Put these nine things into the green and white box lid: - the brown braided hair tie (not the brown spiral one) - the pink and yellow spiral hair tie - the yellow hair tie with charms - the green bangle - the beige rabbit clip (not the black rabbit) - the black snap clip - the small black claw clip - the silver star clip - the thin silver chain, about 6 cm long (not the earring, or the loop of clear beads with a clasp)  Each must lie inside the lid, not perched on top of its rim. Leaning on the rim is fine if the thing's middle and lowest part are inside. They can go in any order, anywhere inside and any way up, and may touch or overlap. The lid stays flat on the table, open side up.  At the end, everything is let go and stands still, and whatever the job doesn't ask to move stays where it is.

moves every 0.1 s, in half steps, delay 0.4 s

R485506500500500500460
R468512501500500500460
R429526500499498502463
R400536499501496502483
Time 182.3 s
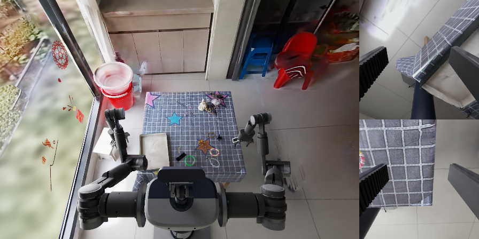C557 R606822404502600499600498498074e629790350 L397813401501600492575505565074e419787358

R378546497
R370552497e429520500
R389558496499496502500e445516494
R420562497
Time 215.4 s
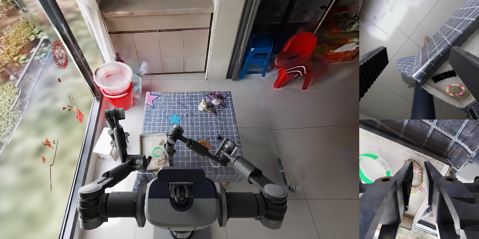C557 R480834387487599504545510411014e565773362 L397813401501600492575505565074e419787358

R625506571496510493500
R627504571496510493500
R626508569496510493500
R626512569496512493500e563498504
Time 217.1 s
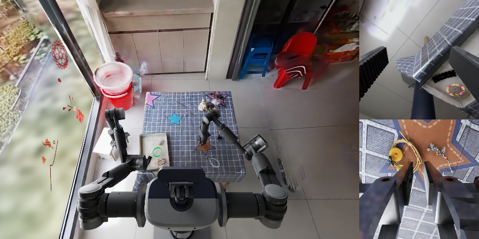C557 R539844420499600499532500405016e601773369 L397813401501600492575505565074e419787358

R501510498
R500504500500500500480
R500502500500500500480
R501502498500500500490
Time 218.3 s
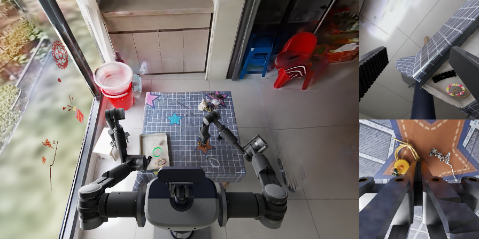C557 R540847419500600499534499406000e601774369 L397813401501600492575505565074e419787358

hold
R492488500502498501500
R484478499
R448472501504496507500
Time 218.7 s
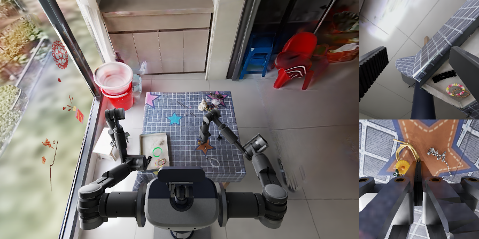C557 R540844420500600499534499406000e601773370 L397813401501600492575505565074e419787358

R413468503507492512500
R389472502510488515500
R373476500511488518500
R368480496511488518500
R368482496509486517500e427506487
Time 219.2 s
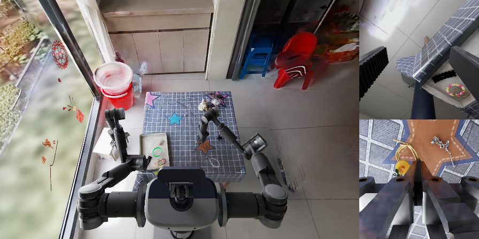C557 R528838420494600503538505408000e595772370 L397813401501600492575505565074e419787358

R368482496509486517500e425504486
R364480495509488517500
R366482495511486518500
R368484496511486518500
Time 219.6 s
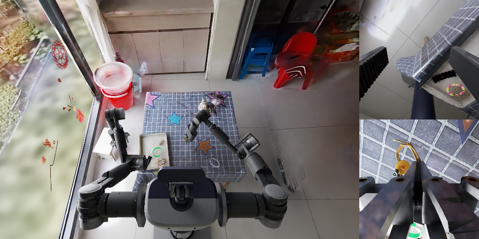C557 R505834421482598510544517412000e585771369 L397813401501600492575505565074e419787358

R385500495508490515500
R398512493507490512500
R438534492504494507500
R473548494
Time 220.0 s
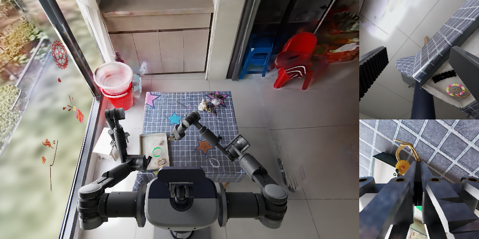C557 R474831422467593516549532419000e570771366 L397813401501600492575505565074e419787358

R493548496
R499540496
R501526498
R501516498e508494507
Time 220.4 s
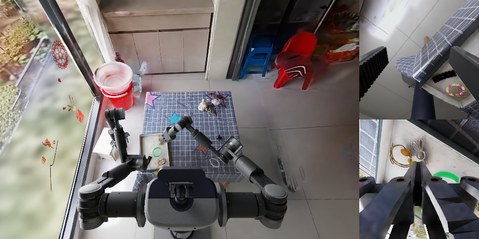C557 R464837422462591518549536421000e564772363 L397813401501600492575505565074e419787358

R501508498500498500518e510490509
R501502502500498500518
R501502502500500500515
hold
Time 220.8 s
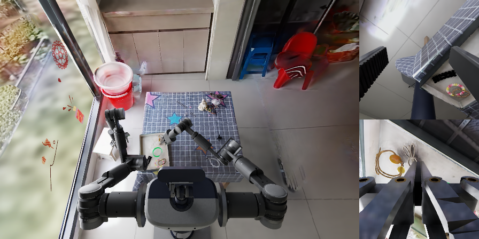C557 R462843420461591517550536421000e564773362 L397813401501600492575505565074e419787358

hold
hold
R500482500
R500464500
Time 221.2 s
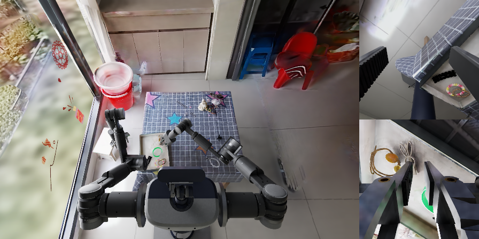C557 R463843421461591517550536421016e564772363 L397813401501600492575505565074e419787358

R512452502501496498511
R525446501501494496511
R571462500501482490508
R611480498501470484500
R639498502500466479500
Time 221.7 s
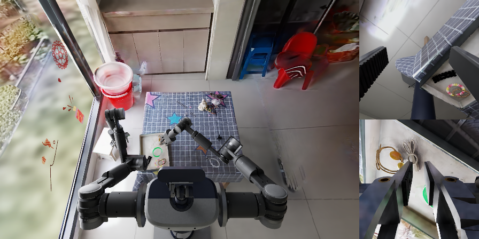C557 R464838420462591516551535422018e567771365 L397813401501600492575505565074e419787358

R645506504502466480500
R648508500502464480500
R651510499501464477500
R649510498501466477500
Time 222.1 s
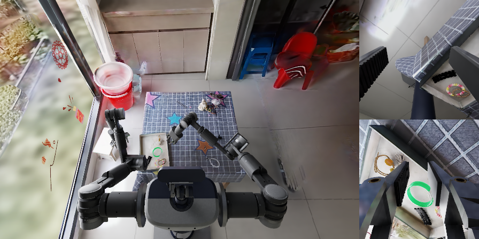C557 R483832418469595509570529434025e577769369 L397813401501600492575505565074e419787358

R647508498501464477500
R647512498501464477500
R645514497500466479500e577500494
R618528497501474484500e560512487
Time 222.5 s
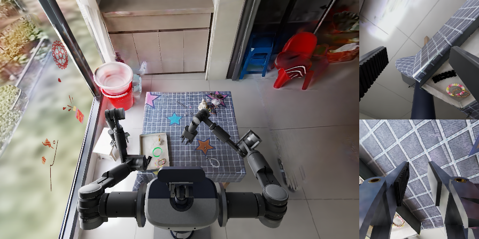C557 R513834417483598502589517457025e595767372 L397813401501600492575505565074e419787358

R587540497500482487500
R545540497500490494500
R515534498
R503518497
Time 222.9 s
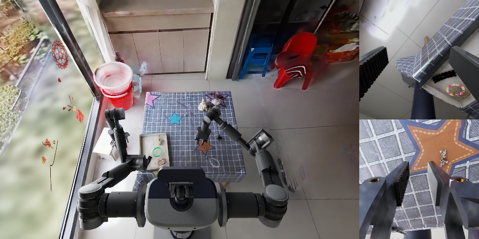C557 R540837416496600500598503482025e608766372 L397813401501600492575505565074e419787358

R502506499
hold
hold
R501512502
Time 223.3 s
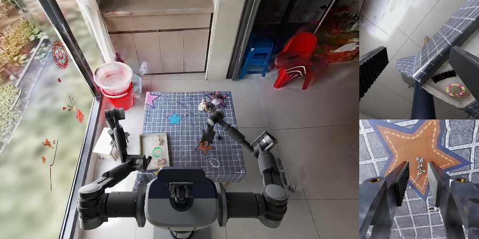C557 R546843415499600500599501486025e613768371 L397813401501600492575505565074e419787358

R501524502
R502524501
R501520498
R501514498
R501510498
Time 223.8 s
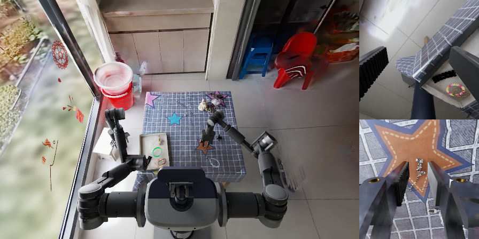C557 R546845416499600500599501486025e613769370 L397813401501600492575505565074e419787358

R500506500500500500474
R500502500498500499474
R500500500500500500485
R498500499500500500494
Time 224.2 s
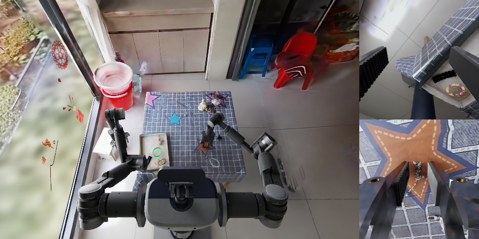C557 R547848416499600500599501486025e613770369 L397813401501600492575505565074e419787358

R500496500500500500494
R500490500500500500494
R500476500
R499464502
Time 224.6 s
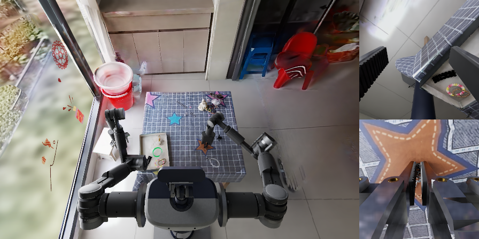C557 R547849416499600500599501486006e613770369 L397813401501600492575505565074e419787358

R499474504
R499492502
hold
hold
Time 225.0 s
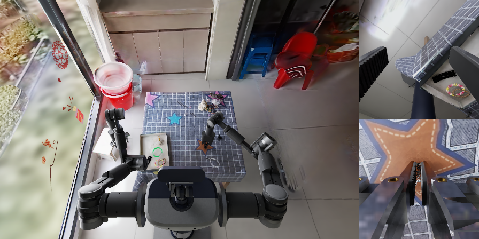C557 R546844415500600499599500486006e613769370 L397813401501600492575505565074e419787358

hold
hold
R498482501
R494466500500498500494
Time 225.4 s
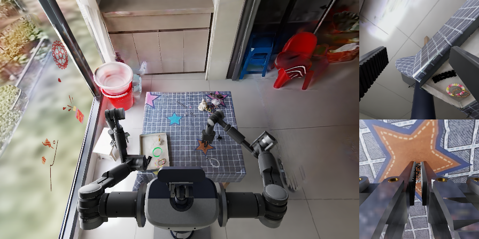C557 R546844416500600500599500486006e613768371 L397813401501600492575505565074e419787358

R456446500508482502494
R421432497513468506494
R383448492516456509494
R363470490520448510494
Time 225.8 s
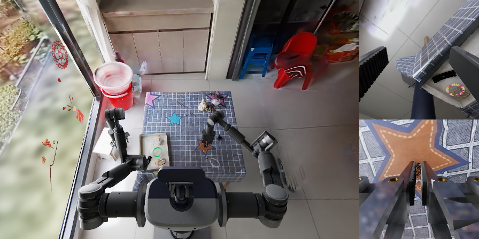C557 R547841415500600499599500487006e611767371 L397813401501600492575505565074e419787358

R354484486520446510494
R355488484520446510494e425514494
R355488484520444510494e424516490
R352492479517446511494
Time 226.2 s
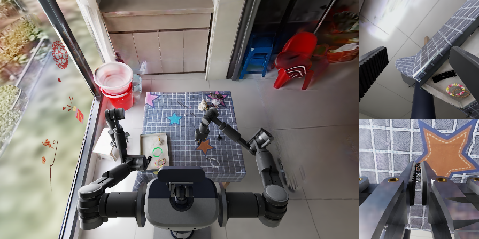C557 R525831415493599509598506517006e603764374 L397813401501600492575505565074e419787358

R353492481517446511494
R355490482517446511494
R357496482518446510494
R355502482520446510494
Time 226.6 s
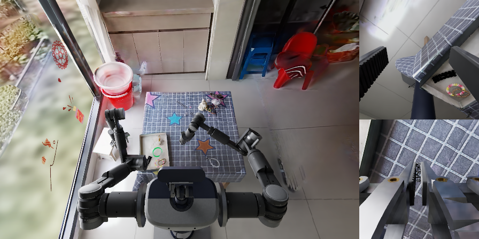C557 R495828413479596519583507556006e588765373 L397813401501600492575505565074e419787358

R380530481516458509494
R409558483510468507494
R452562488503482503494
R484552491
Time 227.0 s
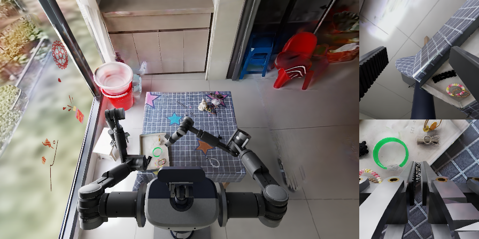C557 R465827410463591521552502585006e575765370 L397813401501600492575505565074e419787358

R497534495
R501524496
R498510499500500500514
R498504499500500500514
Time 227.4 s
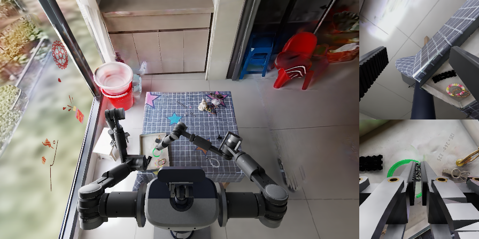C557 R453838409457588519540499592006e567767367 L397813401501600492575505565074e419787358

R499502498500500500512
hold
hold
hold
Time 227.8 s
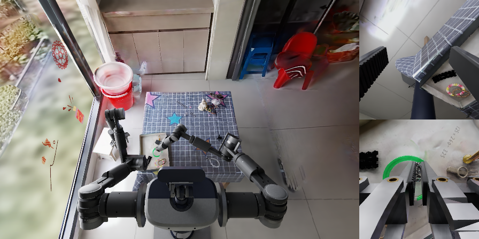C557 R453841408457588519540500592016e567769366 L397813401501600492575505565074e419787358

hold
hold
hold
R502486501
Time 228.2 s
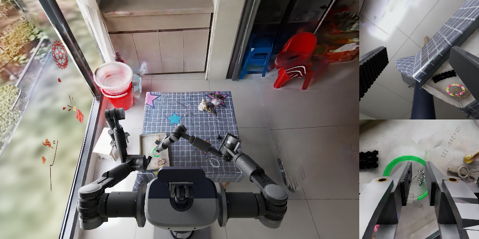C557 R453841408457588519540500592018e566769366 L397813401501600492575505565074e419787358

R502472501
R531472509499500496500
R560476516498500493500
R598486527497504491500
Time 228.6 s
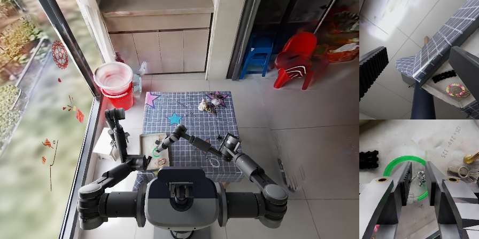C557 R454841408458589519540500592018e567768366 L397813401501600492575505565074e419787358

R624492531495504488500
R637498537495504488500
R641500538495506488500
R644500537493506488500
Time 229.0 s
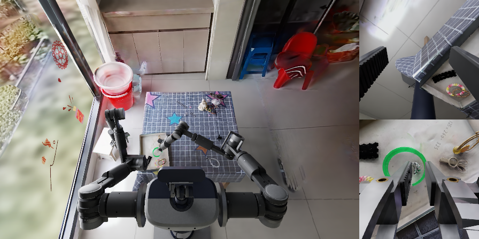C557 R464836409462591517540500592018e574767369 L397813401501600492575505565074e419787358

R642500536494504486500e580500505
R642500536494506486500e575500499
R636500532493506488500
R640502533493506488500
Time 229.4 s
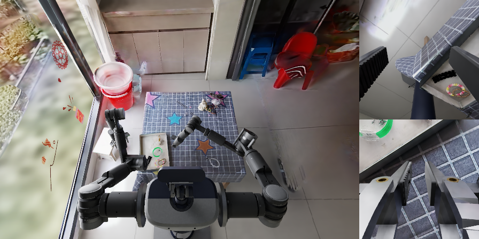C557 R492836415470595513542501591018e591765373 L397813401501600492575505565074e419787358

R640500535495506488500
R642500534495506488500
R641498532493504488500
R643498532494506486500e555490491
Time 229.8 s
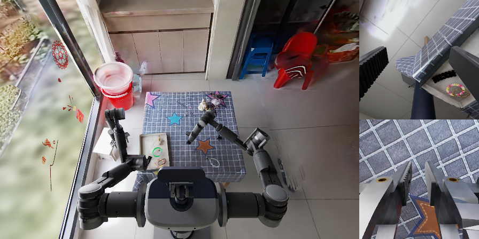C557 R520836421480598509545501589018e607764373 L397813401501600492575505565074e419787358

R640498533494506486500e549492490
R635504530493506488500
R635508530493506488500
R608520524495504490516
